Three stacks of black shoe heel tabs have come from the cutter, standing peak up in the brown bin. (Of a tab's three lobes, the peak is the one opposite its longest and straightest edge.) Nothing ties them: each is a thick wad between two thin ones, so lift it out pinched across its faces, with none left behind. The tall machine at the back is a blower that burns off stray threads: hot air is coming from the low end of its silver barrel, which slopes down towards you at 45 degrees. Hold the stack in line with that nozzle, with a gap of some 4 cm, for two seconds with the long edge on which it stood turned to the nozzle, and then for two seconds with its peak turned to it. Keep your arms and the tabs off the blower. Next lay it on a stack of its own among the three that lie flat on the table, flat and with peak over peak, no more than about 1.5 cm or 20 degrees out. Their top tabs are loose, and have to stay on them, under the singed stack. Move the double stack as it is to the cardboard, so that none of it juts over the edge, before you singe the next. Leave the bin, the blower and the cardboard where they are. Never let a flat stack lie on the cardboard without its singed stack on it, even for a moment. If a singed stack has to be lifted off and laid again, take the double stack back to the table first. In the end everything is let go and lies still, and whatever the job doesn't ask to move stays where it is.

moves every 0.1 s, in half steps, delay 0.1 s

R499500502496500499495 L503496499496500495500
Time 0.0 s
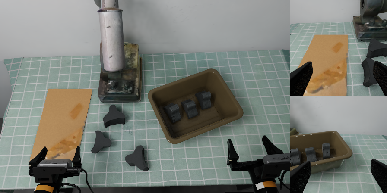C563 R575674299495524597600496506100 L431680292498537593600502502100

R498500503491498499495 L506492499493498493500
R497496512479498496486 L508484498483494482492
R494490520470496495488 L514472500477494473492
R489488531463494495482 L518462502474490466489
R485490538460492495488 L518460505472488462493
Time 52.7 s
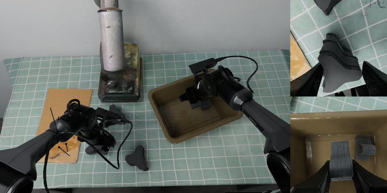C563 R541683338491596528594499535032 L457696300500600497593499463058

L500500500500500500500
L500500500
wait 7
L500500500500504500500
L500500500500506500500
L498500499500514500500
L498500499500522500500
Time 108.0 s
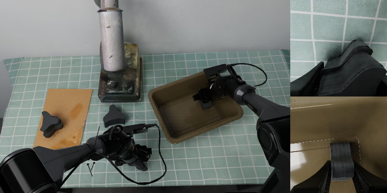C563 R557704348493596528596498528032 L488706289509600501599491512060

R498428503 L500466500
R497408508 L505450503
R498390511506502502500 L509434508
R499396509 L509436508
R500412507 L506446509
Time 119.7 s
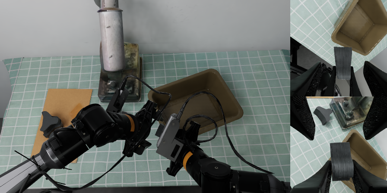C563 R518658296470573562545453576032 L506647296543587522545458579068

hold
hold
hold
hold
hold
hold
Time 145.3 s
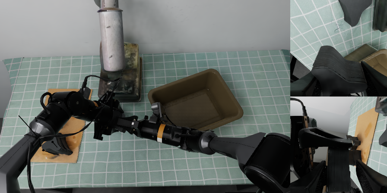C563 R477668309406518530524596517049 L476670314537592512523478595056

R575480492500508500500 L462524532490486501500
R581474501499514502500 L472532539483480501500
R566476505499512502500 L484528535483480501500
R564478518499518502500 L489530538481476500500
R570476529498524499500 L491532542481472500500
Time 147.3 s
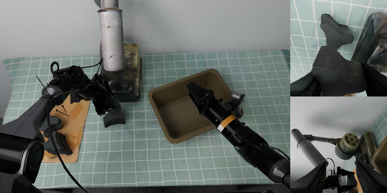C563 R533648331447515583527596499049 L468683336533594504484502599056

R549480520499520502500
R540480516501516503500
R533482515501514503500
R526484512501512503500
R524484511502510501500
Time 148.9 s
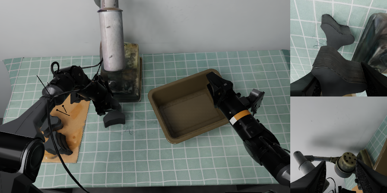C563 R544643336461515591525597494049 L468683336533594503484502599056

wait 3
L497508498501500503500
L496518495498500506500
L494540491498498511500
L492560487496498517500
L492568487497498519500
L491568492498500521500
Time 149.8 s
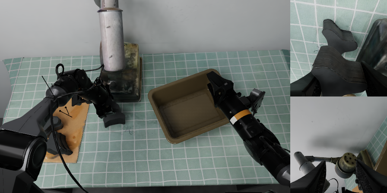C563 R545643336461515591525597494049 L468690334527596501483504599056

L493554496499500516500
L494544498501500513500
L496528499502500508500
L497520498
L497512498
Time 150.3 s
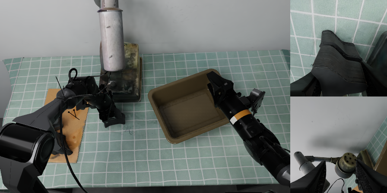C563 R545643336461515591525597494049 L467698334520598501483503599056

L498510496
L497508498501500503527
L497506498501500503527
L498506496501500503516
L498506496
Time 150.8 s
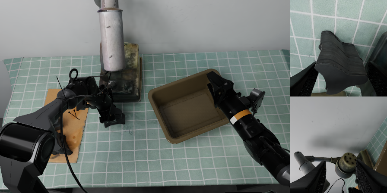C563 R545643336461515591525597494049 L467698334520598501483503598081

L498506496
L498504499
hold
L500508500498502499500
L501514498496502495500
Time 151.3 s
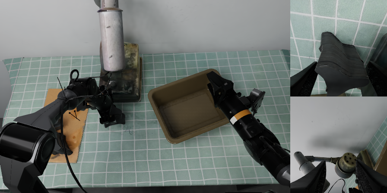C563 R545643336461515591525597494049 L467699333519598501483503598081

L502524497494504491500
L504532498492504487500
L501530498492504487500
L500524500493502488500
L499514502496502492500
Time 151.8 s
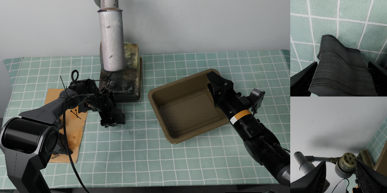C563 R545643336461515591525597494049 L468705332525597495487509599081

L499506502
L499500502499498497472
L499498504499498497472
L498498503499498497485
L498496503499498497492
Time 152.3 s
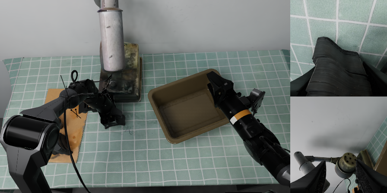C563 R545643336461515591525597494049 L468706332526596494487509599062

L499498504501498498492
L501498503501500498493
L501494503
L499492502
L496476499
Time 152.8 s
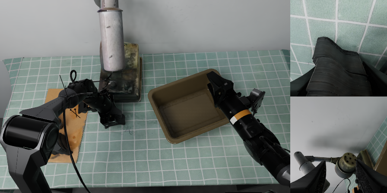C563 R545643336461515591525597494049 L468706333527596494487509599062

L494462498
L487442498
L481426500
L481434500
L484446499
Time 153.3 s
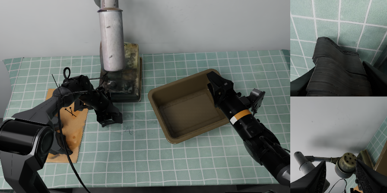C563 R545643336461515591525597494049 L466699332528596494487510599062

L490466501
L494478501
L497482501
L499484502
L499484502
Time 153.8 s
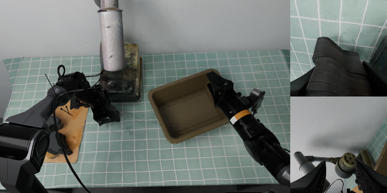C563 R545643336461515591525597494049 L464695332527596493487510599062

L499488502
L499492502
hold
hold
hold
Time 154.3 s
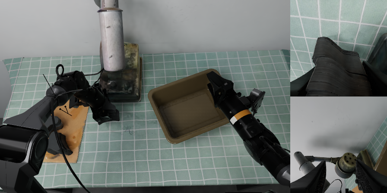C563 R545643336461515591525597494049 L464693332527596494487509599062

hold
L487500506
L472502513
L449502524501498503490
L430506530
L425510530501500503490
L424514529501500503490
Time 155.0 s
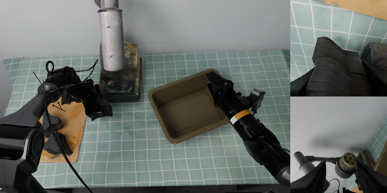C563 R545643336461515591525597494049 L454692337526596497484507598061

L424516529501502503504
L421516532503502502500
L442514522502502501490
L442514522
L437514523500504500504
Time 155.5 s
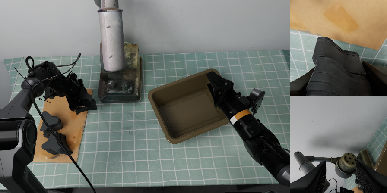C563 R545643336461515591525597494049 L440692344525597500483504598061

L425514527502504501500
L442514519
L442518519498504499490
L436522520498504496490
L440522518496504495504
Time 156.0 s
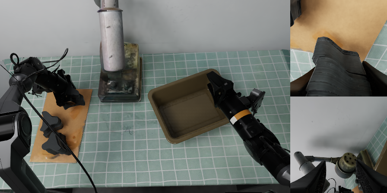C563 R545643336461515591525597494049 L426694349525597502484502599061

L455536511492504495500
L472550506487504494500
L487556501489504495500
L497556498489504495500
L499542497492502497490
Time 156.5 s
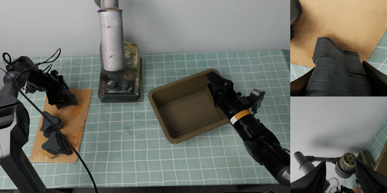C563 R545643336461515591525597494049 L419701351528596496485508599061

L501528498497502498504
L500518500
L500514500500502500490
L500514500500500500534
L500514500500500500534
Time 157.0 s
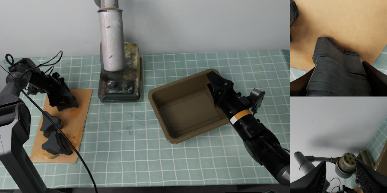C563 R545643336461515591525597494049 L419703351528596495486510598066

L500514500500500500522
L501512498
L502512497
L502510497
L502506497
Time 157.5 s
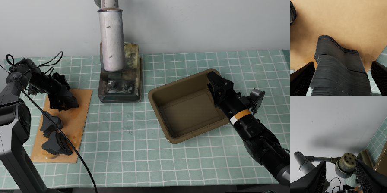C563 R545643336461515591525597494049 L419704351528596495486509599093

L503494499
L503486499503500499500
L502466501506500499500
L502448501509500501500
L501428503515500503500
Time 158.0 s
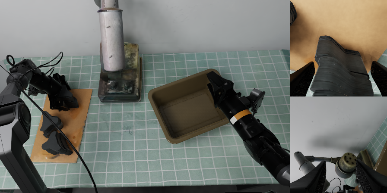C563 R545643336461515591525597494049 L419702351528596496486508599093

L500416500518500502500
L498412492521500502500
L495410485522500503500
L488410461524500504500
L480410444526500505500
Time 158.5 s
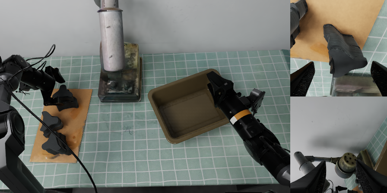C563 R545643336461515591525597494049 L419686348526596509486495599093

L473414428524500506500
L471420421523500508500
L477436437517500507500
L482452455514500504500
L491470477508500503500
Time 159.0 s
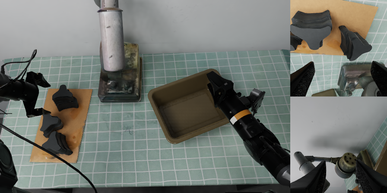C563 R545643336461515591525597494049 L413673334522595521486481597093

L498482489
L503488495
L502490497
L502490497
L502490497
L501492498
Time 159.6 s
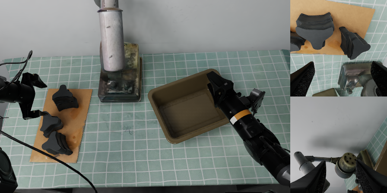C563 R545643336461515591525597494049 L413671333522595523486479597093

L501496498
hold
hold
hold
hold
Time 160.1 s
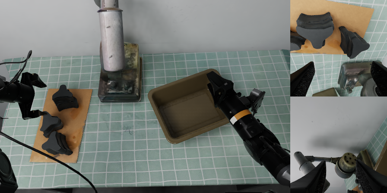C563 R545643336461515591525597494049 L413671333522595524486479597093

hold
hold
hold
hold
hold
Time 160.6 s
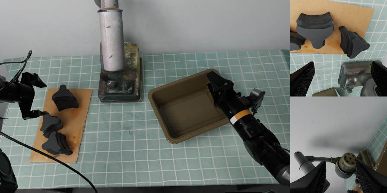C563 R545643336461515591525597494049 L413671333522595524486479597093

hold
hold
hold
hold
hold
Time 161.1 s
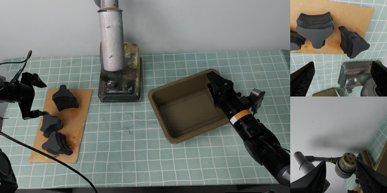C563 R545643336461515591525597494049 L413671333522595524486479597093

done
